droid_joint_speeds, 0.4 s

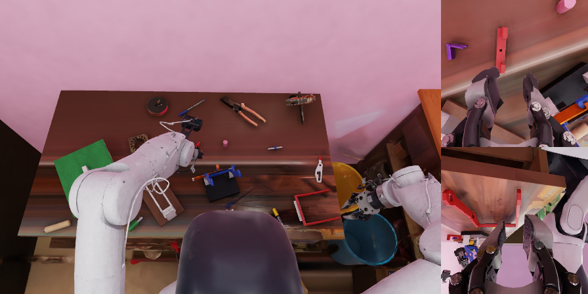R joints 51 -40 -98 -75 102 38 60, 342 -443 65, -10 49 -87, -98 -21 -1, 23. L joints -38 -90 70 -78 -74 4 -18, 565 95 87, 41 -16 -90, -32 -95 2, 29. Camera 78 14 1111, 45 -2 -90, -1 -100 1

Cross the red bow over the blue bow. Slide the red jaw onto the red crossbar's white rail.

[0.00, -0.04, -0.05, -0.01, 0.05, -0.03, 0.00, 0.80, 0.14, 0.05, 0.04, 0.12, 0.22, -0.15, 0.12, 0.75]
